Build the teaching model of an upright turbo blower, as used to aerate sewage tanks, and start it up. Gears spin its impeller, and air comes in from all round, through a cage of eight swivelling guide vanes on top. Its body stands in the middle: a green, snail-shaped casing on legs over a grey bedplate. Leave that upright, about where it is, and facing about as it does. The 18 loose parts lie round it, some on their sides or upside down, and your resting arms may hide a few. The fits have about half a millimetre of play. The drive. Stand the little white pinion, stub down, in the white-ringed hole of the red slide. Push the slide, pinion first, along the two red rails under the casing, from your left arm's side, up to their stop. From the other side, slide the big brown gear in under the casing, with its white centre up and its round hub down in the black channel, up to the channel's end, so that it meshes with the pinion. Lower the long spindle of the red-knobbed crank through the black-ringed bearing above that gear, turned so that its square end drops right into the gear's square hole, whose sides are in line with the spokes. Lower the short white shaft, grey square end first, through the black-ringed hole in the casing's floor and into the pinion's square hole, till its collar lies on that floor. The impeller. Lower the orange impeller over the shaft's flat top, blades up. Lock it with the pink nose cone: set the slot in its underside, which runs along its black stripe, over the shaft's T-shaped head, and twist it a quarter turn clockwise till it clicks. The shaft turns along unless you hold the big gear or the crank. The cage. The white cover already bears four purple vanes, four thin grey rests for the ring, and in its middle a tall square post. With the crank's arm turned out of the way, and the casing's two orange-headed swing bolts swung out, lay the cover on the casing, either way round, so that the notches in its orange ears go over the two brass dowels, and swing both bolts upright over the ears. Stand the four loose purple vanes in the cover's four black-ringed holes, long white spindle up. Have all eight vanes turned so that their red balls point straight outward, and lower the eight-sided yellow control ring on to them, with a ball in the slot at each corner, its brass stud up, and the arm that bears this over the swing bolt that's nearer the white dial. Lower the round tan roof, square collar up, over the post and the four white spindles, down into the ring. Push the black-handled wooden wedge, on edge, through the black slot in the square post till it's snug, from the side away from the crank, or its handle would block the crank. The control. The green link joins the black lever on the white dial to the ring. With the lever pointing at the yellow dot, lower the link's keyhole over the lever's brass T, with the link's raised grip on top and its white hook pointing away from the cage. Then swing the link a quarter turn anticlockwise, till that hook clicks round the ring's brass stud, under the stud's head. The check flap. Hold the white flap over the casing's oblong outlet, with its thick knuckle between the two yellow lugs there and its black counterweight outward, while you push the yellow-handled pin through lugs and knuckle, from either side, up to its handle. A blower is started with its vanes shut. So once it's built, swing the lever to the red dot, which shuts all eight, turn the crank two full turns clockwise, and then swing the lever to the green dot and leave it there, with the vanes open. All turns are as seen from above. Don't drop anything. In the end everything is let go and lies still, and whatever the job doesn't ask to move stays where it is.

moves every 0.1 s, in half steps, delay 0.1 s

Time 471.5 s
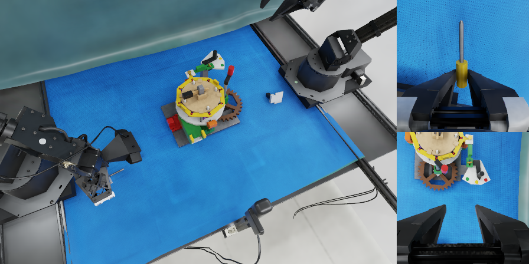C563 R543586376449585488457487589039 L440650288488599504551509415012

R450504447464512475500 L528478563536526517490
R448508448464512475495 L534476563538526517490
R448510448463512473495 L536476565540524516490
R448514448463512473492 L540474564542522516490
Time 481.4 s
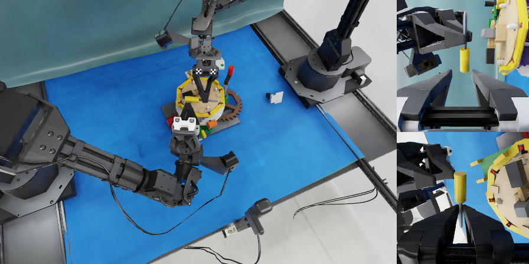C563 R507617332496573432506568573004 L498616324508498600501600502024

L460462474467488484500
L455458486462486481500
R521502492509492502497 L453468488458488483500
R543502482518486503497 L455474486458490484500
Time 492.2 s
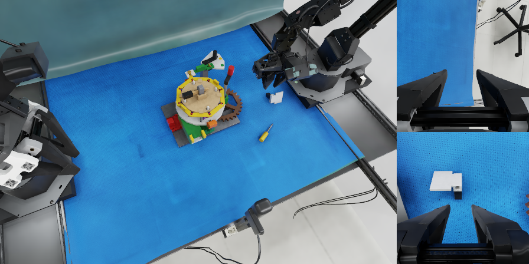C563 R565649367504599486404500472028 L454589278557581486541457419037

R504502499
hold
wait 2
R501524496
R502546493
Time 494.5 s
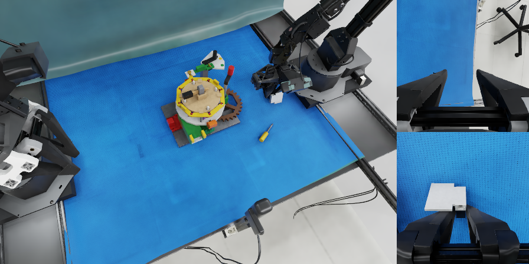C563 R566660365505599486404501472011 L454589278557581486541457419038

R498500501500500500489
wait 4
R498486501
R498474501
R496464499
R494462500
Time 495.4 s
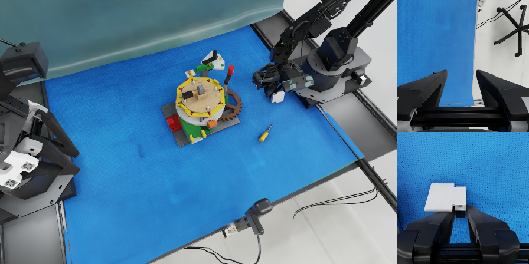C563 R567658366507599486404502471011 L454589278557581486541457419038

R494472500
R494484500
R492492500
R491494498
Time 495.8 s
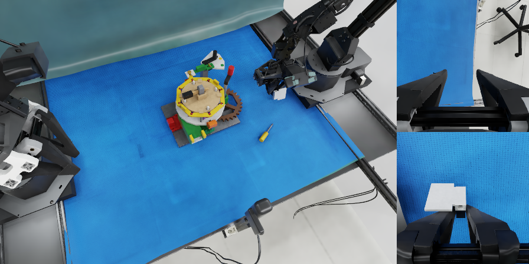C563 R567655366507599486405502470011 L454589278557581486541457419038

R492494500
R492494500
R494496500
R496496499
hold
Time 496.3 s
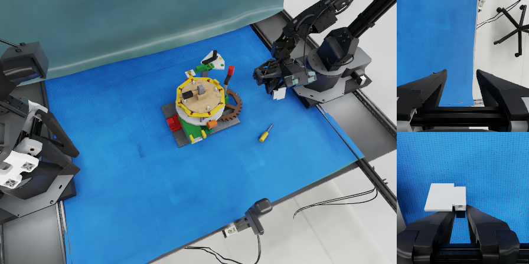C563 R566654365506599486404501471011 L454589278557581486541457419038

hold
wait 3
R487474497501502498490 L511494503496502507500
R476446494501504498490 L522486506492504515500
R473434493501504498490 L529476509488504516500
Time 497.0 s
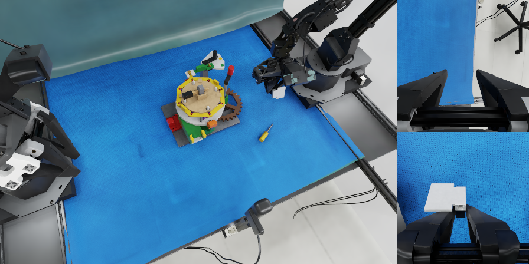C563 R565652365506599486404502473011 L455589278554582484541457419038

R477428498509512493490 L546480516480504516500
R481424505514518492490 L564484520473506516500
R485434506514516492490 L564488522474504511500
R490448509517516493490 L564486528474504503500
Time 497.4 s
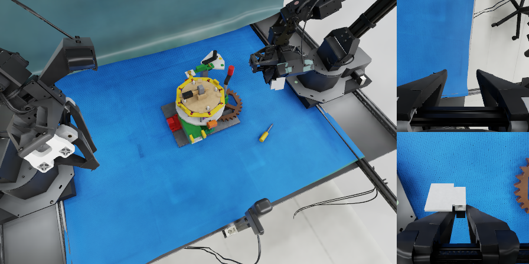C563 R561640366509599491402507483011 L463589280543586473543454423038

R492460510519516495490 L565486534472504497500
R493462512520518497490 L570484545470502496500
R495466512518518499490 L569482554470500490500
R493470512519518501490 L565480557471500485500
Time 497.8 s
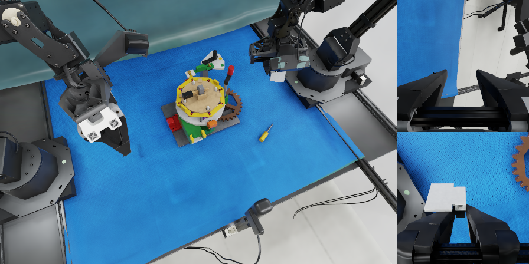C563 R559633369512599500401512498011 L475589287540582458543443430038

R493474512518518499490 L562480560472498483500
R494482508515512500490 L541478543482498486500
R494484508515512500490 L536476546483496484496
R494484510517514502490 L540476555484496480500
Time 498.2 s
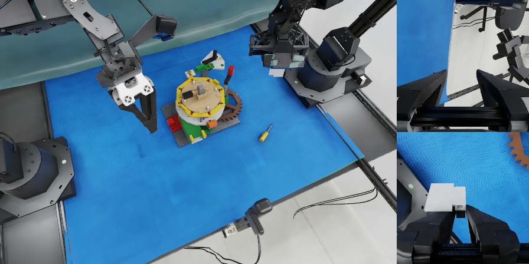C563 R558629372512599509401511511011 L484589296544573447540432439037

R493482512519518501490 L546478568481496476500
R494486508513510503490 L531476554486496481500
R491488507513510503490 L527476553488494478500
R490486509516514504490 L529474560489494474500
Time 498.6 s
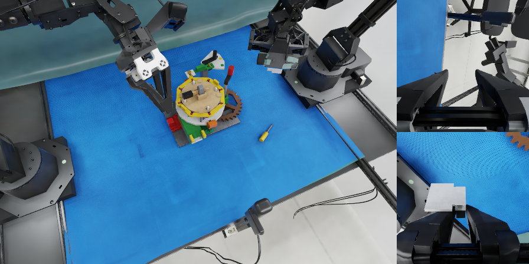C563 R558626374513598517403509523011 L490589305550563441536423448034

R489484511518518505490 L533474576486492473500
R491488507514512505490 L521474561492492477500
R491488507514512505490 L516472560494492477492
R489486507516514506490 L517472564493492473492
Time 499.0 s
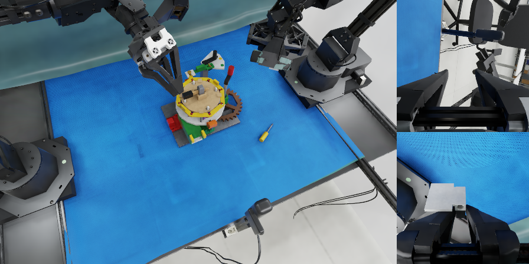C563 R556624377513596524406504534011 L495590316559554439530416455033

R488484509519516507490 L522472579492490471495
R491490507514510506490 L513472563494492477500
R489490507514510506490 L509472562496490476500
R488488508517514508490 L508472566496490472500
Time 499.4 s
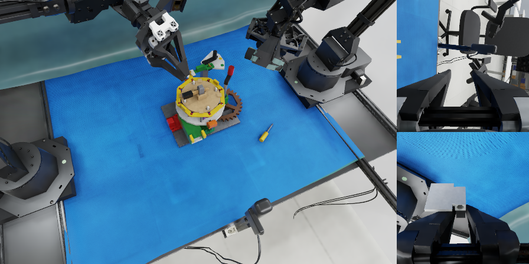C563 R555622379512594531410497544011 L498590327566544440524411462027

R486484508518516512490 L508472583496488470500
R489488505513510509490 L503470563498490476500
R489488505513510509490 L499470565499488475493
R488488508515512510490 L498470569501488473493
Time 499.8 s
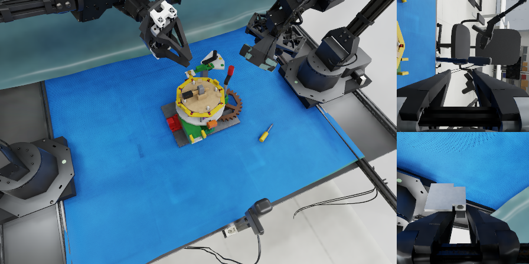C563 R554620381511592538416488553011 L500591339574534442517407467026

R486486508518516514490 L498472582500484471495
R486490504513510509490 L495468566502486477500
R486490504513510511490 L493468564504486476500
R485486506516512512490 L492470571505486472500
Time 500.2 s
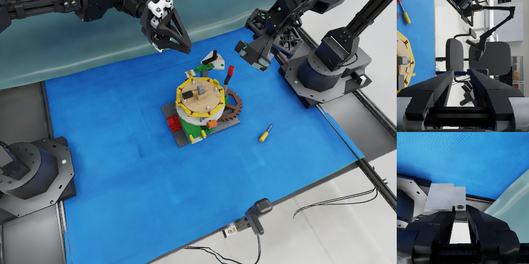C563 R552618383509589544422479559011 L500592351581525448510405470020

R483484507519514516490 L490474584504484470500
R486488504513508511490 L487470566504486476500
R485488504514508513490 L488470563506484476500
R483486505515512517490 L494470570507482473500
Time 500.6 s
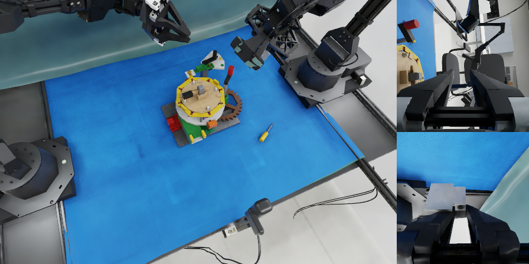C563 R551616384507586551430468564011 L499594362588516454502404472020

R481484505518514520490 L496474578507480471500
R479482506521516523490 L493468558506484478500
R473478507523520529490 L492464531508492485500
R471476506524520533490 L494458510509498489500
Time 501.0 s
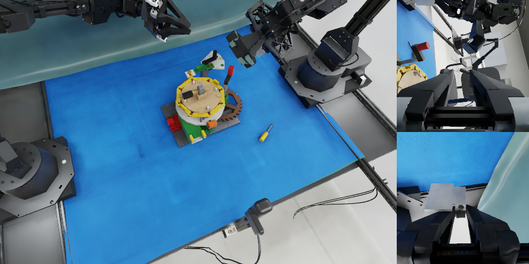C563 R548614386504581559443454568011 L499596372592507462496404472020

R470476504524520535490 L495456504508498490500
R469476502525518537490 L496458501508498492500
R467476501523516537490 L496458501508500492500
R467476501523514537490 L494462500508500492500
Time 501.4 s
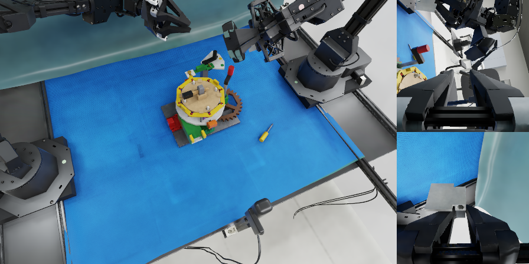C563 R545610387497573569464435567011 L499595373593506463495404472020

R466474499521514540490 L494470500507500494500
R466474497520512542490 L494478502505498496500
R465474495520512542490 L498490501
R465474493518510545490 L500494500
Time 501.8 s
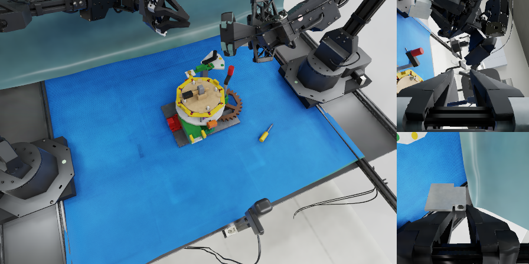C563 R540606388490563577489422562011 L499592373593505463493405469020

R464474491517508545490
R464472489515506548490
R465472487515506548490
R465474485513504548490
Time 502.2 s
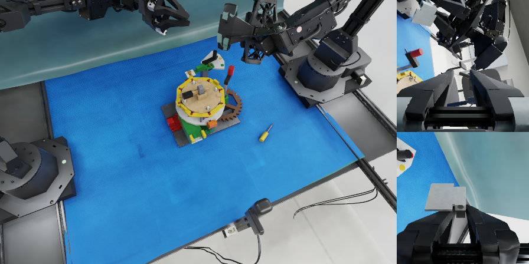C563 R536603387481552583515418555011 L499591373593505463492405468020

R464474483513502548490
R464474481511500549490
R463474479511498549490
R463474477509496549490
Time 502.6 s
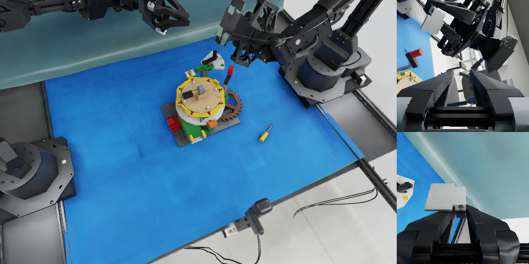C563 R531600384471541587540423549011 L499591373593505464492405468020

R464474475507494550490
R464476475506492550490
R463476473505490548490
R463480471503490549490
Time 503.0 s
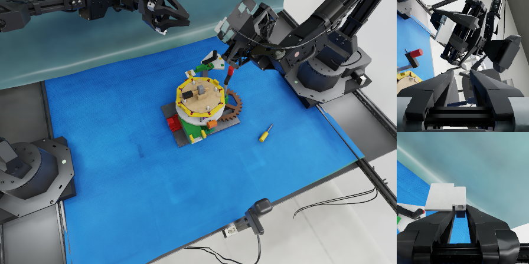C563 R526597381461528587560436548011 L499591373593505464492405468020

R464482468503488549490
R462482469501486548490
R465484470499484542490
R473486476500486531490
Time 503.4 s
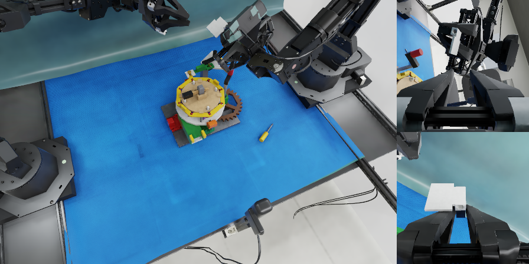C563 R521596377451517585574456551011 L499591373593505464492405468020

R477492484500488523490
R480494489501490518490
R479496493500490516490
R481498497500490516490
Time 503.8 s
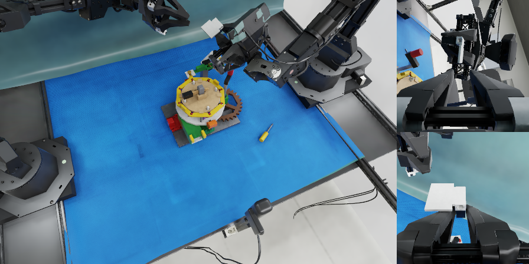C563 R518595375445511583576467556011 L499591373593505464493405468020

R482498501502492514490
R484500502502492514490
R490500503503494510490
R496500499504496505490
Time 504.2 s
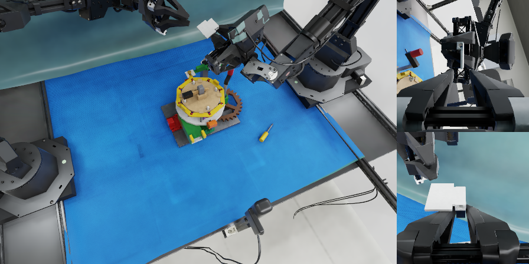C563 R515596375441508580577474559011 L499591373593505464493405468020

hold
hold
R501494502
R501494502
